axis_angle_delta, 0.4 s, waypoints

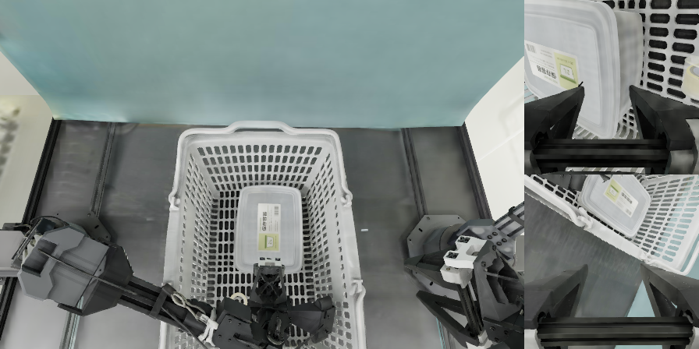R -97 -220 369, 31 53 -79, 70 43 57, 47. L -52 -18 98, 65 -4 -76, -76 4 -65, 43. Camera -142 8 840, 40 -2 -92, 0 -100 2

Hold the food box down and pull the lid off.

right gripper: 4.6
left position: 1.0 0.0 -0.6; rotation: 0.43 -0.36 0.83 0.6; gripper: 4.2
